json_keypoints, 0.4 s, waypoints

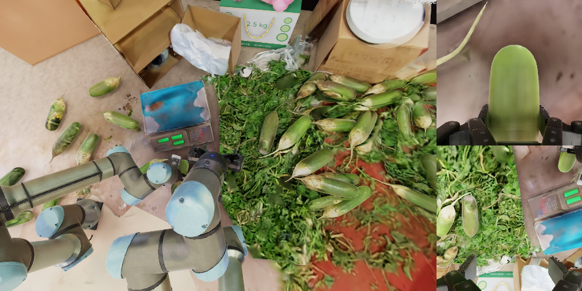R 368 -366 429, 48 -1 -88, 2 100 0, 87. L 264 -150 28, -1 0 -100, -10 -99 0, 60. Camera 278 -426 1029, 17 11 -98, 16 -98 -8
{"right": {"points": [310.1, -364.5, 534.3, 366.9, -419.6, 429.3, 369.3, -312.2, 429.2]}, "left": {"points": [265.1, -150.0, 148.1, 260.3, -189.3, 28.0, 268.5, -109.8, 28.2]}}

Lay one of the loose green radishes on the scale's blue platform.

{"left": {"points": [273.1, -151.3, 208.4, 267.8, -180.0, 88.4, 277.1, -121.9, 88.5]}}
